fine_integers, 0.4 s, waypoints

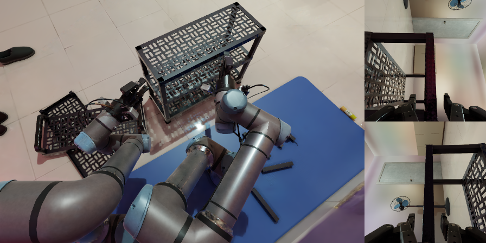R 379 -410 393, 82 -56 7, 8 0 -100, 45. L 438 -62 387, 37 -93 2, 0 2 100, 48. Camera -2 24 1003, 34 -20 -92, -51 -86 0
37929,-41002,39348,-7931,15787,-16495,4517,43800,-6239,38740,15321,2993,2972,4794

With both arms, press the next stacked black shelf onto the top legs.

37917,-41001,39359,-7920,15796,-16496,4520,43172,-6099,38742,15340,2857,2834,4864
